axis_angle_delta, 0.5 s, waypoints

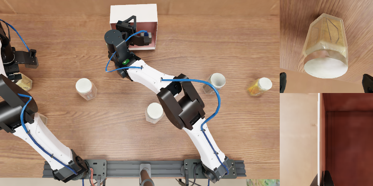R 565 49 203, 95 -32 -2, -4 -5 -100, 3. L 366 534 129, -13 38 -92, -93 -37 -2, 89. Camera 63 35 791, 31 -2 -95, 0 -100 2

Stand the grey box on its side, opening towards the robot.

right position: 0.2 0.0 1.3; rotation: 0.69 -0.58 -0.44 3.9; gripper: 0.0
left position: 0.0 0.9 0.2; rotation: 0.78 0.56 -0.29 2.0; gripper: 8.8
